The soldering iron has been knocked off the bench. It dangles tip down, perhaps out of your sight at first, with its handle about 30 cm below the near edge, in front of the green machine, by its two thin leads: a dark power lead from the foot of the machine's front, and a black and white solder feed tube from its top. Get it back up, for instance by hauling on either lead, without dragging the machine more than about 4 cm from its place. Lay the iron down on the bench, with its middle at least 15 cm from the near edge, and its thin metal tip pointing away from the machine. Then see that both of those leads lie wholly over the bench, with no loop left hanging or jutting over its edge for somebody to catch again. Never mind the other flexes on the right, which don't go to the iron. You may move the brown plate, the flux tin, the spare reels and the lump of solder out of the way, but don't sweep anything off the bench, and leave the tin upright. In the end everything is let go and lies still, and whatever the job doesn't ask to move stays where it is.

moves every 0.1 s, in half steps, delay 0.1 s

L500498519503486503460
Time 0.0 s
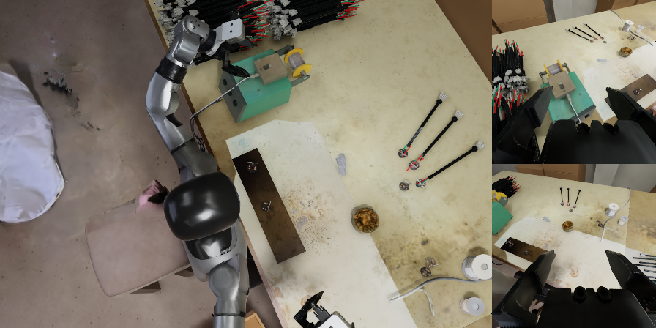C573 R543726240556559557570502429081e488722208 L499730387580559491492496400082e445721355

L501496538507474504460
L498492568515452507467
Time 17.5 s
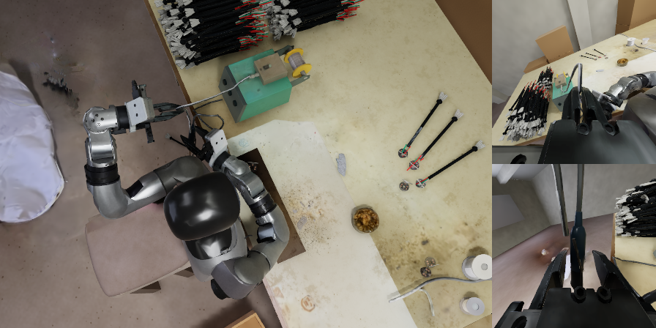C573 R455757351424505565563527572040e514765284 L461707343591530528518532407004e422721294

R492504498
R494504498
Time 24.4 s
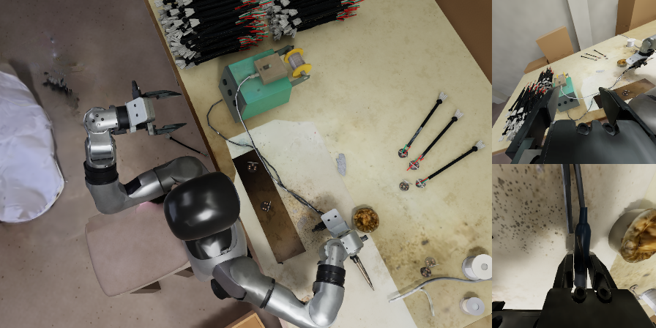C573 R564789280517598510586481548018e536735237 L461707343591529528518532407059e419725298

hold
hold
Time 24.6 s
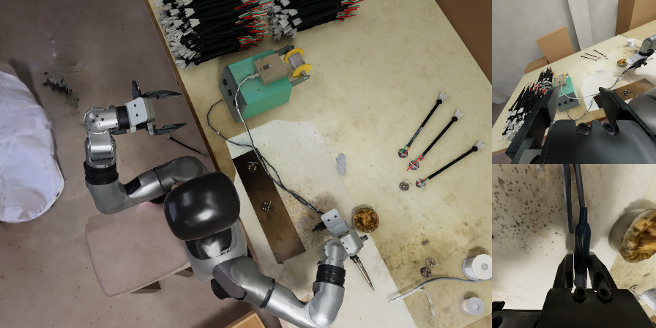C573 R564789280516598510586481548018e536735237 L461707343591529528518532407059e419725298

hold
hold
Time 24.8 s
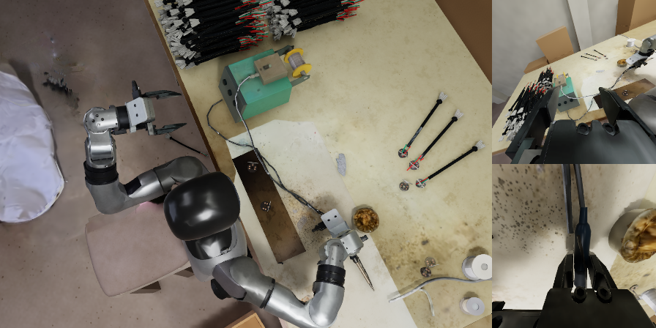C573 R564789280516598510586481548018e536735237 L461707343591529528518532407059e419725298

hold
hold
R499498502500500500520
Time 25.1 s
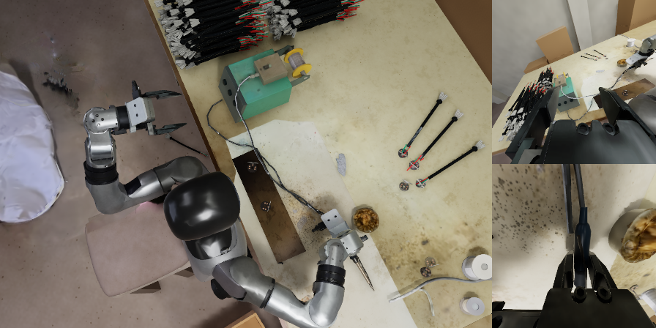C573 R564789280516598510586481548018e536735237 L461707343591529528518532407059e419725298

R499498502500500500520
R499500502500500500517
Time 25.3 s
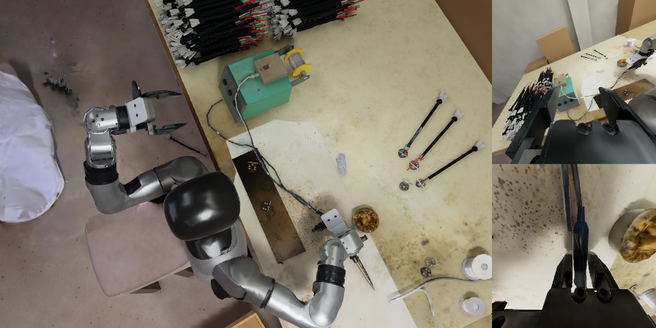C573 R564788280517598510586481548028e536735237 L461707343591529528518532407059e419725298

hold
hold
